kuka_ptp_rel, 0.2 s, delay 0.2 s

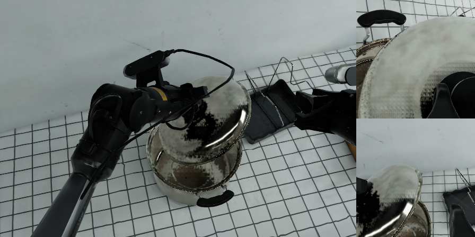R joints 6 52 -67 0 49 11, 279 -273 376, 86 6 -51, -2 -99 -15, 26. L joints -41 115 -124 -12 59 -31, 391 -97 286, 38 -59 -71, -27 -81 53, 35. Camera 23 37 834, 52 -16 -84, -30 -95 0

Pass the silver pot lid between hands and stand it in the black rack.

R: PTP_REL {A1 1.16, A2 0.18, A3 -0.97, A4 0.66, A5 -0.31, A6 1.42}
R: GRIP(25.2)
L: PTP_REL {A1 0.26, A2 -1.91, A3 4.22, A4 -1.84, A5 -4.29, A6 -5.90}
L: GRIP(0.0)
